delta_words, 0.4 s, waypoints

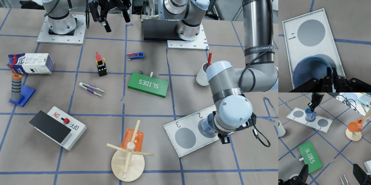R -35 436 521, 40 79 -47, -68 -8 -73, 88. L 383 698 246, 31 94 14, 14 10 -98, 6. Camera 772, 7 86 51, 100 -8 0

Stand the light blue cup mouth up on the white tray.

R right 0 tipaway 0 L down 6 tipaway 0 close 5
